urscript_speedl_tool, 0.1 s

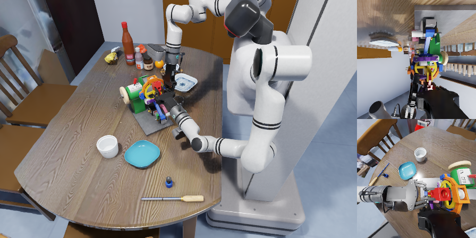R -54 623 792, -14 97 -20, -52 10 85, 13. L -87 595 765, -52 -8 85, -85 -1 -52, 22. Camera 807, -1 71 70, 100 1 0

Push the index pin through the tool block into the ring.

speedl(in_tool([-0.004, 0.001, -0.001, 0.00, 0.00, 0.00]), a=5) # right
rq_move(255) # right
speedl(in_tool([0.000, 0.000, 0.000, 0.00, 0.00, 0.00]), a=5) # left
rq_move(255) # left
